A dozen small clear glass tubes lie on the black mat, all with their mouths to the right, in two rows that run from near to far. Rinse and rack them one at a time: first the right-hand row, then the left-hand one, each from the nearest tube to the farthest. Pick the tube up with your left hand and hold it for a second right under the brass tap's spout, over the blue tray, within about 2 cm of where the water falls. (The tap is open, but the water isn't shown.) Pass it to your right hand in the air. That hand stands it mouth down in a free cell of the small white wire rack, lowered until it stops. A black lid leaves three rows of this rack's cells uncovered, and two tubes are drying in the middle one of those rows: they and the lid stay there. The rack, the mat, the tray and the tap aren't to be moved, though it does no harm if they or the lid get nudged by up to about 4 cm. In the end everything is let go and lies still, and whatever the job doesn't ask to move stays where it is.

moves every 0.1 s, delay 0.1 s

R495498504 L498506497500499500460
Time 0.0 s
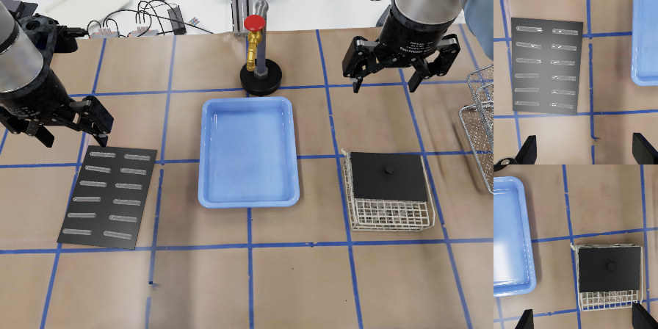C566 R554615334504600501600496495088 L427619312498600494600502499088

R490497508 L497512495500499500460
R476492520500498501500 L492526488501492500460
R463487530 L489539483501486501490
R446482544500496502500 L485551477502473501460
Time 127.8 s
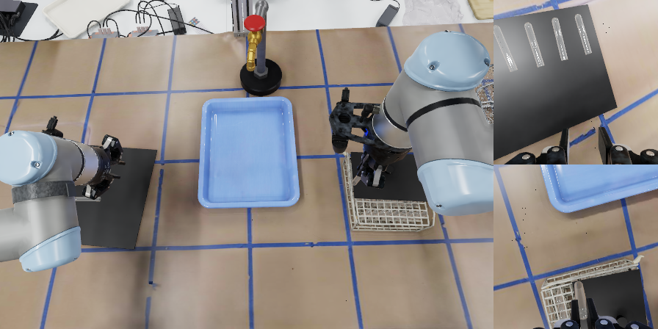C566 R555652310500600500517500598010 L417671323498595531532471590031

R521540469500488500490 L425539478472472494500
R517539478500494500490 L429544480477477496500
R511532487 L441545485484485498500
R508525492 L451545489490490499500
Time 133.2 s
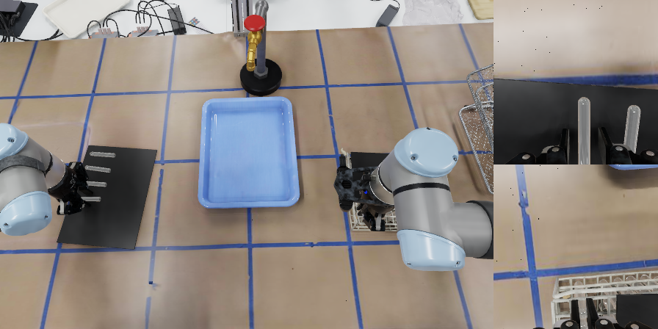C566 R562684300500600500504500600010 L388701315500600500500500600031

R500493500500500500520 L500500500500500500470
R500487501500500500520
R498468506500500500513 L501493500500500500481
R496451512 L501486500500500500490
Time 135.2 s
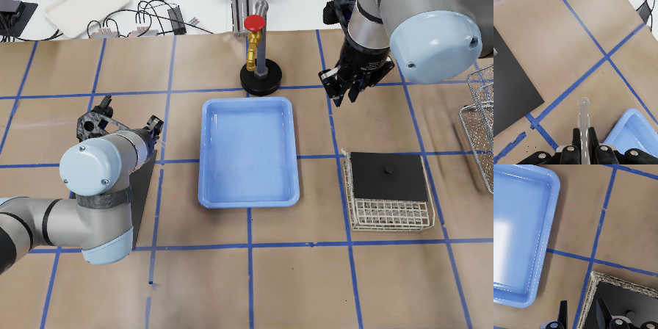C566 R544636347500600500597500524030 L442665343497578562562452562011

R486482539500519500500 L588490545532521525490
R489486531500511500500 L588492545532520526490
R493491520500506500500 L587494547531517527490
R496494512500503500500 L588496548531515527490
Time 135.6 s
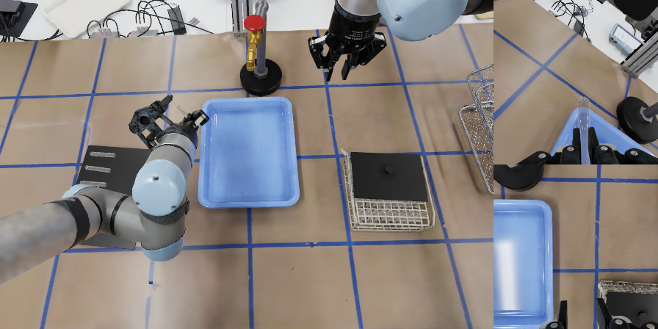C566 R541631357500600500600500505030 L463662355497558582581454536011

R498496506 L584498548526512523490
R499498503 L581500548521509519490
R499499501 L571503544515506513490
R500499501 L562504540510503509490
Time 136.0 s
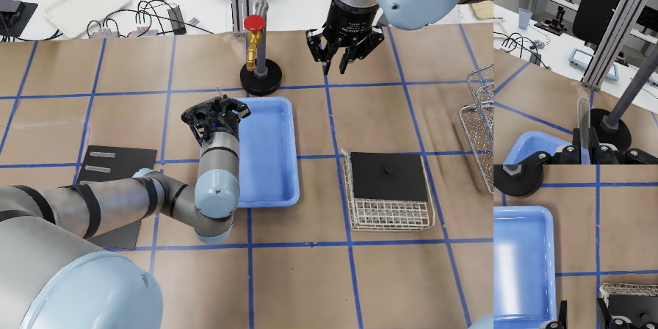C566 R540630359500600500600500503030 L484660367497537593592466517011

L547504531505502505490
L535504524503501503490
L522504515
L513504509
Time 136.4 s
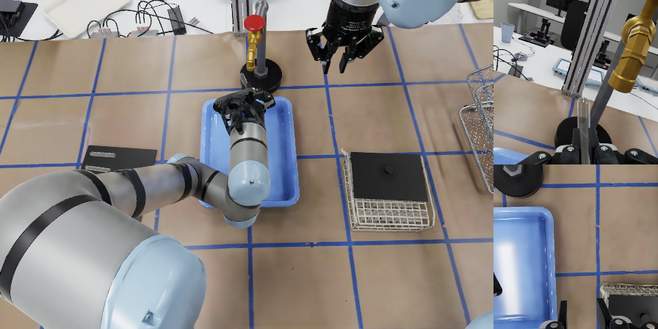C566 R540630359500600500600500503030 L496661375498531595594470512011

L507504505
L504503502
L502503501
L501502500
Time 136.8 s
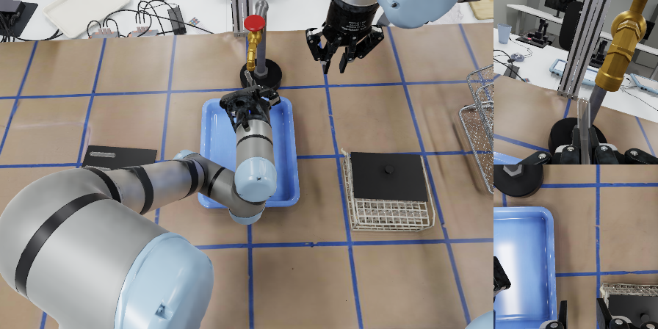C566 R540630359500600500600500503030 L498661377498530595595470512011

hold
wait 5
R493500499
R487500499
R469501498 L500499495502500502490
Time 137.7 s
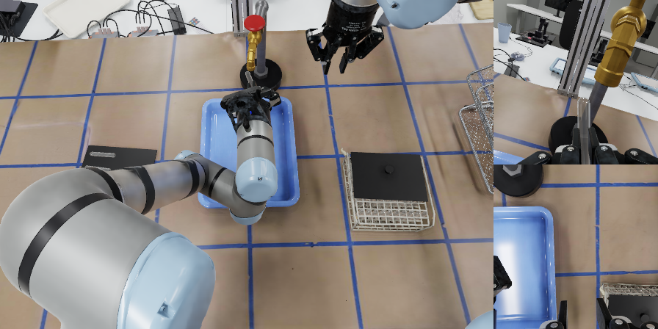C566 R540630359500600500600500503030 L499662377497531595595471512011

R452502497 L500498491504501504490
R434505496 L502496477509502509490
R420507495 L505495464513503514490
R416511495 L509489455517504518490
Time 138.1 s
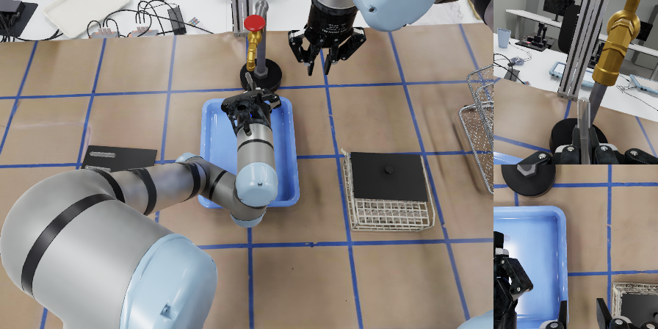C566 R530630359500600500600500503030 L499661374497527596596473510011

R417514495 L513483449520504521490
R434523496 L516478455520503521490
R451532496 L517476461518502519490
R469536498 L515479472514501515490
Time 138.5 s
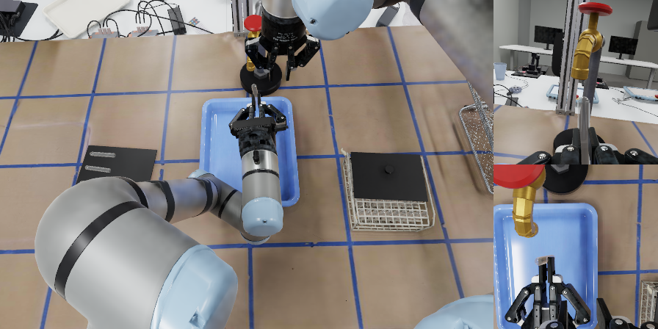C566 R511634358500600500600500503030 L502657364497512599599488504011

R482537499 L512482481511500511490
R491533499 L508489489507500507490
R495526499 L505494494504500504490
R498518499 L503497497502500503490
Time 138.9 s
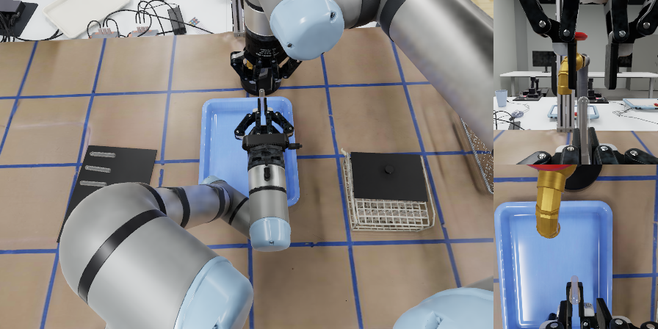C566 R505641357500600500600500503030 L504653358497502600600498503011

R499512499 L502499499
R499507500
R499505500
R499503500
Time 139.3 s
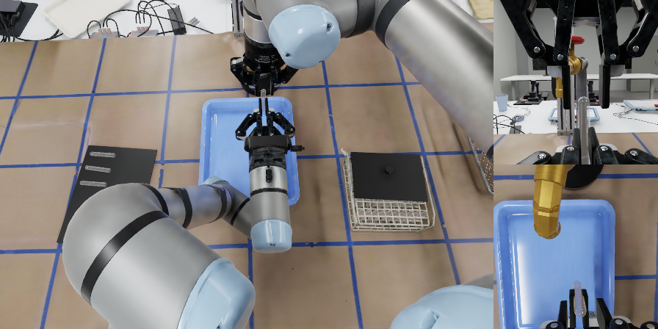C566 R505644357500600500600500503030 L505652358497500600600500503011

R499502500
hold
hold
hold
